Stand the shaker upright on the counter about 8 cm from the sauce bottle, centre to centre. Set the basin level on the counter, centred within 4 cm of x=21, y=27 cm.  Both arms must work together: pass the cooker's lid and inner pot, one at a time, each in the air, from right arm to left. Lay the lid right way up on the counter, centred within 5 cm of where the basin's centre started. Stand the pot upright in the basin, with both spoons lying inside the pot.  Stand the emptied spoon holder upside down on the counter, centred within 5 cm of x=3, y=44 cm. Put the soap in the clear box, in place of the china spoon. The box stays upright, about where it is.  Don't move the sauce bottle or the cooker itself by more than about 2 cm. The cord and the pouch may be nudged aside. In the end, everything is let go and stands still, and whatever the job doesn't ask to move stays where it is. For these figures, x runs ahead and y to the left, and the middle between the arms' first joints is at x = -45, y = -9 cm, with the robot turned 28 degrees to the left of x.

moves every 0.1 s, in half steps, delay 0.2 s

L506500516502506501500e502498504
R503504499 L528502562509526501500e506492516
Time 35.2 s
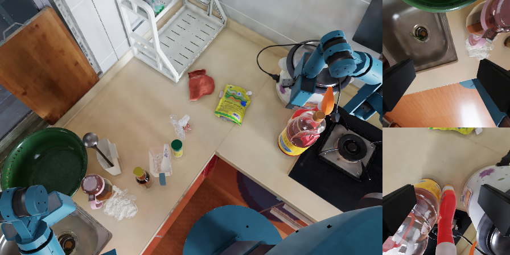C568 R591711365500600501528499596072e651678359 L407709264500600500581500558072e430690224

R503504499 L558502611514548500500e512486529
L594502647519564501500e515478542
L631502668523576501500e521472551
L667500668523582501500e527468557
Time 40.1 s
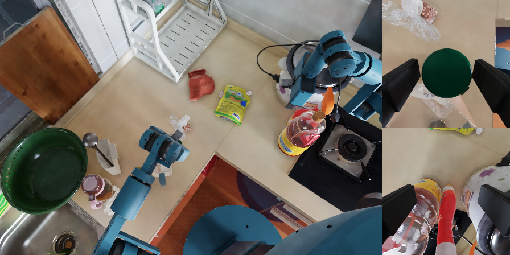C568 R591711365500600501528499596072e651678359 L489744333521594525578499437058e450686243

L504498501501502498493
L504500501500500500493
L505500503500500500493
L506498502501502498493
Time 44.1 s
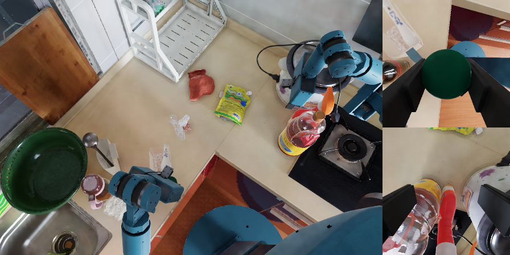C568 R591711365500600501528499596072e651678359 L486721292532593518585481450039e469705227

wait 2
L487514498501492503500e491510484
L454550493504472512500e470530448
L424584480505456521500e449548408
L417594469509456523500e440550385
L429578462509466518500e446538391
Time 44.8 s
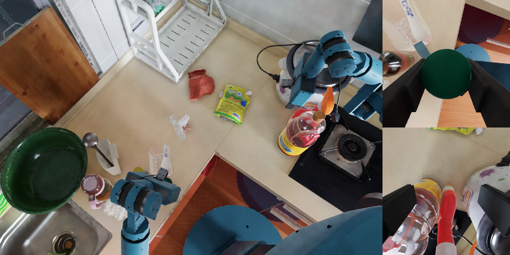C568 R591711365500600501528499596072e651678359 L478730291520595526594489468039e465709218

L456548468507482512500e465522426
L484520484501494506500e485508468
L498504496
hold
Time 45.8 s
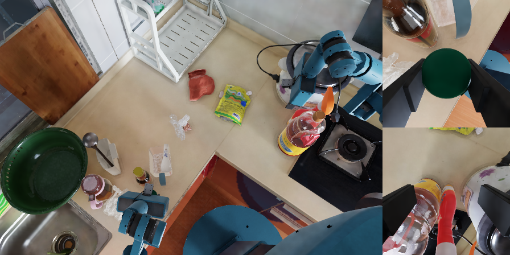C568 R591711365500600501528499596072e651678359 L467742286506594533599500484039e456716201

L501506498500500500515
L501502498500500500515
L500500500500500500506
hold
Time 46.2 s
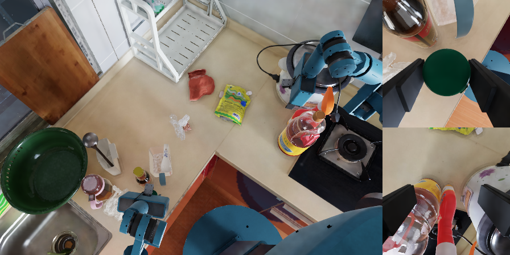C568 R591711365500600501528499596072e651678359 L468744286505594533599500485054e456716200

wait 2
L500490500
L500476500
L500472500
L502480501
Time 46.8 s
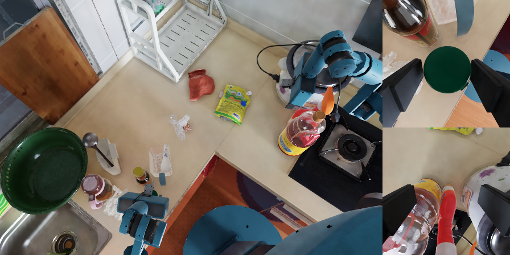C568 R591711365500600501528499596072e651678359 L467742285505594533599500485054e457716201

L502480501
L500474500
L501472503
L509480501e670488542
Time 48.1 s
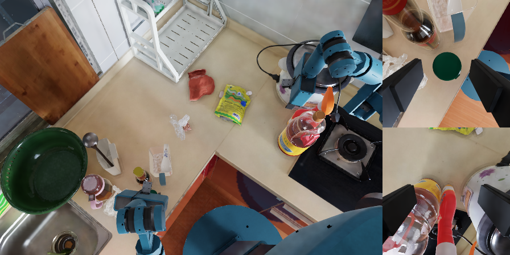C568 R591711365500600501528499596072e651678359 L467734286505594533599499486054e486713213

L429474505501452488500e473486530
L423466504500442483500e463482538
L414460502501438481500e465474544
L420458501503436478500e468472544
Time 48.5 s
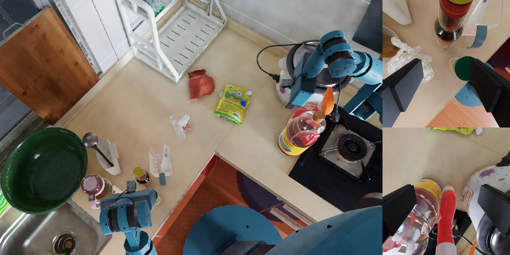C568 R591711365500600501528499596072e651678359 L453729286503594534597489522054e482711218

L426458499504436476500e469470542
L436460498503442478500e473472540
L449464497503452481500e477474535
L463472497504464483500e485480526
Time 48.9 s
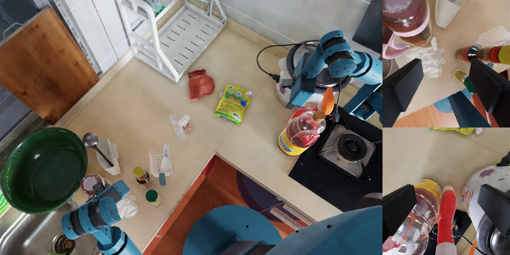C568 R591711365500600501528499596072e651678359 L437721285502593537572473564054e476705226

L478482500502478489500e492486516
L492492502502492497500e497496505
hold
hold
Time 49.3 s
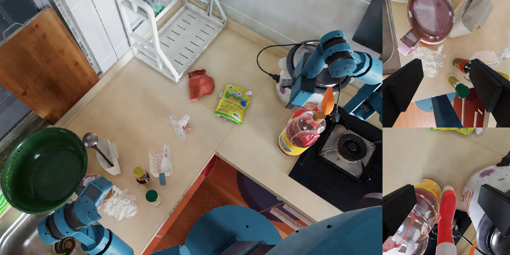C568 R591711365500600501528499596072e651678359 L432717285503592539558467575054e473702230

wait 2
L489502498498496499500e492502497
L462506489501482496500e473504489
L425510479501462491500e452508478
L396510469503448488500e431508470
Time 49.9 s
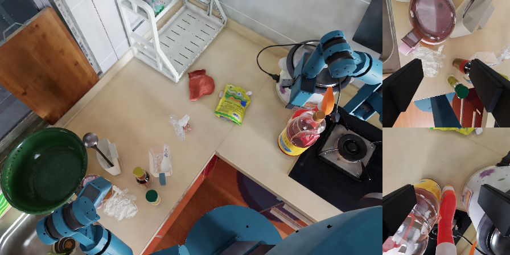C568 R591711365500600501528499596072e651678359 L429717284503592539552465578054e469703228

L375502460507442486500e419506463
L367494451508438484500e416502460
L367486447513436485500e419498460
L384480451513444487500e429496462
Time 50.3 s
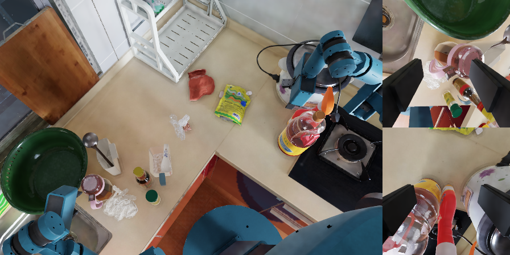C568 R591711365500600501528499596072e651678359 L404718276495590543509457590053e455704222

L410478459511458491500e444494469
L446484476509476494500e466494482
L478494490502490497500e487498494
L494498498
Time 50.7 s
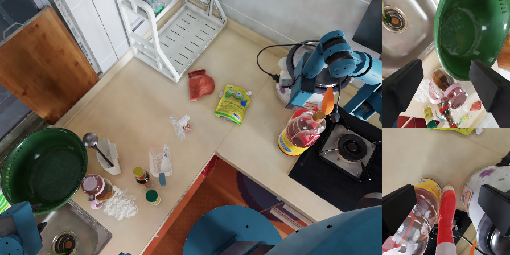C568 R591711365500600501528499596072e651678359 L385714268487587548477450584053e443703216

hold
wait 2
L497514508e506506494
L489554524e517516485
L483596539e527524477
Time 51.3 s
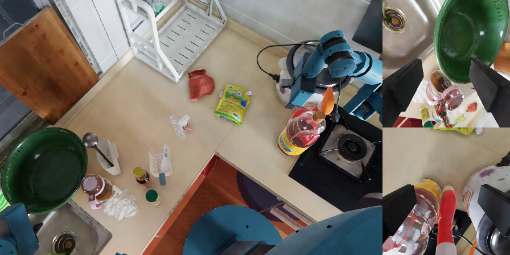C568 R591711365500600501528499596072e651678359 L384714269487586549476450583053e443704214

L488620540e533528472
L494616530e532524474
L500582514e522516481
L502532504e510506492
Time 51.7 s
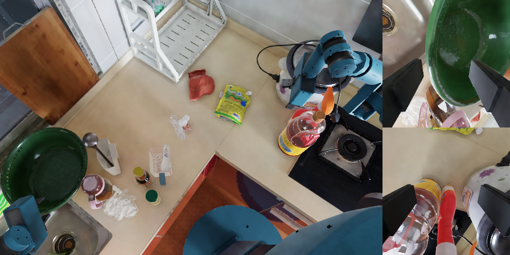C568 R591711365500600501528499596072e651678359 L380737278486586549475449583053e447707211

L503506499
hold
hold
hold
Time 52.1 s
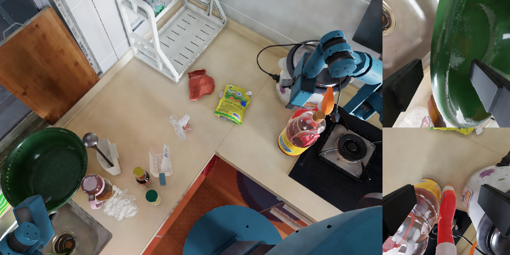C568 R591711365500600501528499596072e651678359 L380741278487587548475450583053e449709209

L500500500500502500460
L500500500500502500460
L498500499500500500460
L500500500500500500475
L500500500500500500487
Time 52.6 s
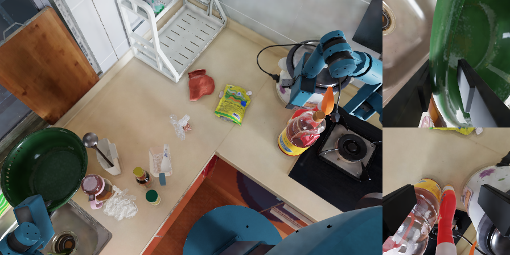C568 R591711365500600501528499596072e651678359 L380741278487587548476450583014e449709209

L500500500500500500487
L500500500500500500487
L496490499
L493478500
L493474500
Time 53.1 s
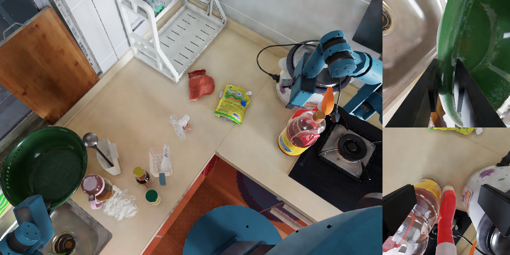C568 R591711365500600501528499596072e651678359 L380741278487587548476450583013e449708209

L496474499
L497472501
L499472502
L499482502
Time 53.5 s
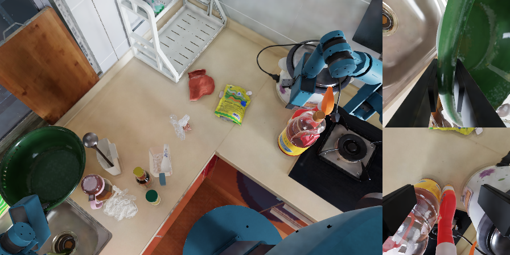C568 R591711365500600501528499596072e651678359 L380736277488587548476451584013e447707211

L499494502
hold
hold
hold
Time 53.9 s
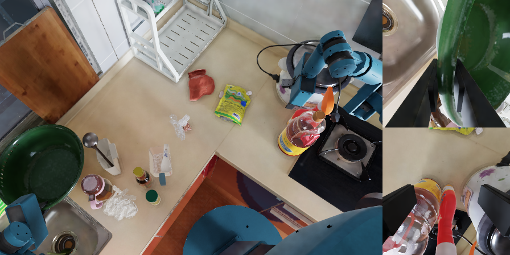C568 R591711365500600501528499596072e651678359 L380734278488587548476451584013e445705213

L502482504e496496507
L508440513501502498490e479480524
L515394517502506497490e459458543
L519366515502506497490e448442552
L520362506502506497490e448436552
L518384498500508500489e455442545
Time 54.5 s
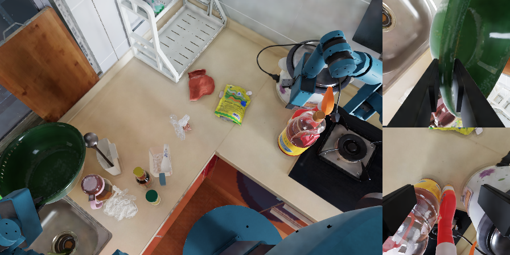C568 R591711365500600501528499596072e651678359 L383714280491587549476451584011e439699219

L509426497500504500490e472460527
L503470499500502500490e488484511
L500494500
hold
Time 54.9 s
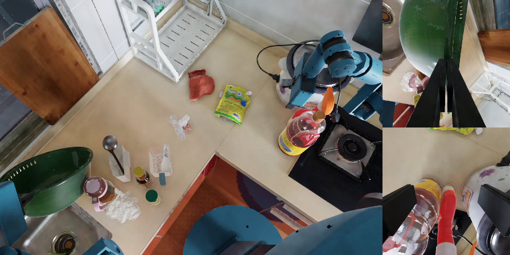C568 R591711365500600501528499596072e651678359 L385696280494587549480451585000e432690226

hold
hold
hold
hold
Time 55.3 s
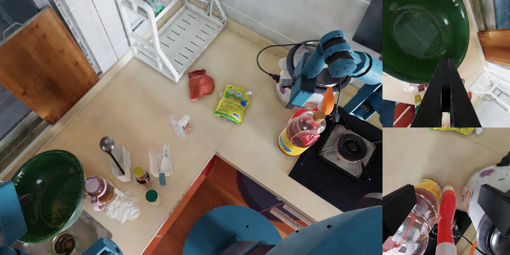C568 R591711365500600501528499596072e651678359 L385696280494587549480451585000e432689226

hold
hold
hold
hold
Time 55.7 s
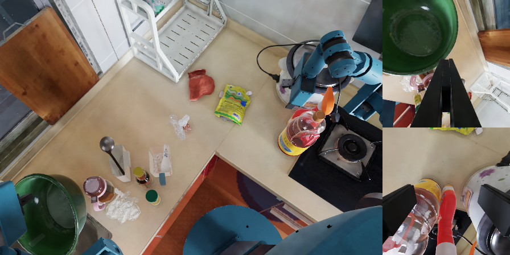C568 R591711365500600501528499596072e651678359 L386696280494587549480451585000e432689226

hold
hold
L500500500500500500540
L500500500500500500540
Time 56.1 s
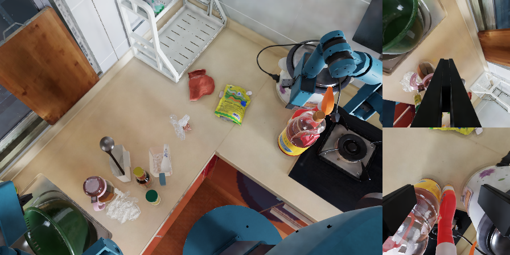C568 R591711365500600501528499596072e651678359 L386696280494587549480451585000e432689226

L500500500500500500540
L500500500500500500539
L500500500500500500524
L500500500500500500508
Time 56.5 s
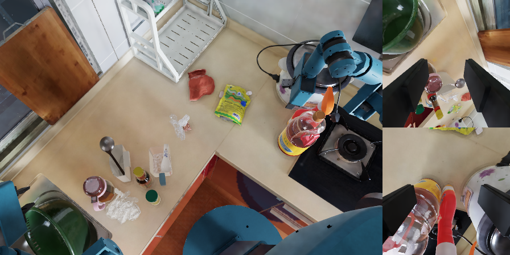C568 R591711365500600501528499596072e651678359 L386696280494587549480451585056e432689226

hold
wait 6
L499504497501494498500e503502499
L498512489502484489500e510508499
L498524474505470479500e518512498
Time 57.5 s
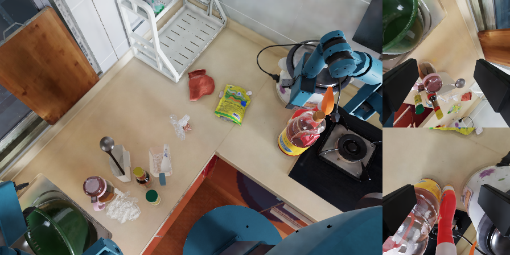C568 R591711365500600501528499596072e651678359 L385696279493587549478451584064e433690226

L498534463507456471500e527520496
L501546452508446462500e535522495
L505556443507438457500e539524495
L510564435505434453500e543526493
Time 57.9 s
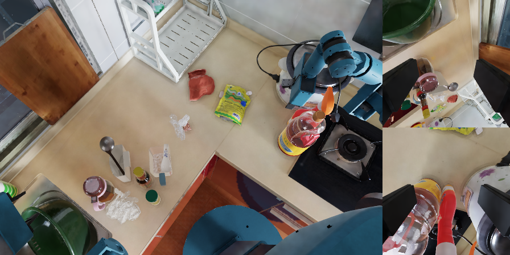C568 R591711365500600501528499596072e651678359 L385703272496585552442456569064e438693225

L516570429505430450500e546526492
L523572426504428452500e551526493
L532572427501432452500e549522495
L536568428500436454500e545518494
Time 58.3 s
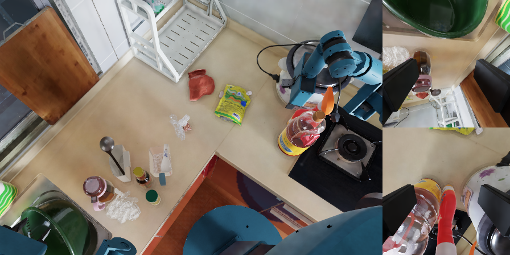C568 R591711365500600501528499596072e651678359 L388718256499584554404484524064e447699224

L536558435501442460500e542516495
L534550446499452466500e535512495
L530538460498464474500e527508496
L518520476499480487500e517504500
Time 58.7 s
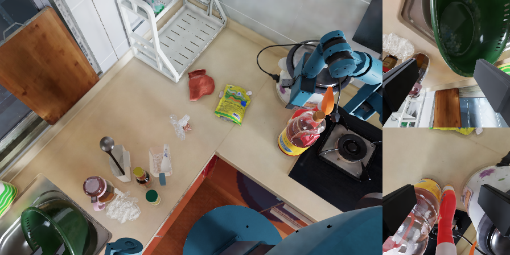C568 R591711365500600501528499596072e651678359 L395731242502584554403515480064e455702223

L507508493499494494500e506502499
hold
hold
hold
